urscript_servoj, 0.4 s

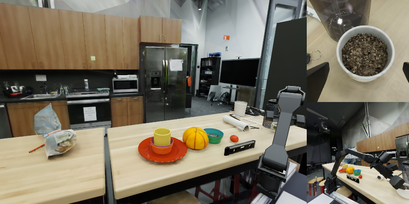R joints -81 123 97 -23 -10 -9, 114 -557 75, 26 -62 -74, -93 -38 -1, 85. Camera -121 651 444, 78 -58 -24, -60 -80 0
servoj([-1.4186, 2.1418, 1.7004, -0.3982, -0.1659, -0.1656])
rq_move(4)

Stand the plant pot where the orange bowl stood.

servoj([-1.4038, 2.3157, 1.8174, -0.3381, -0.1516, -0.1511])
rq_move(0)
